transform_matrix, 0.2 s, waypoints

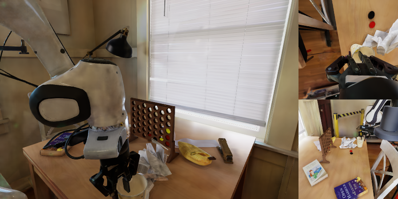R 395 -185 99, 11 0 -99, 99 -1 11, 35. Camera 181 -494 446, 70 67 -24, 70 -72 1
matrix: 0.013 0.994 0.111 0.395 1.000 -0.013 -0.002 -0.185 0.000 0.111 -0.994 0.099; gripper: 0.035

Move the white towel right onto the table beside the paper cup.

matrix: 0.015 0.993 0.115 0.393 1.000 -0.016 0.001 -0.185 0.003 0.114 -0.993 0.101
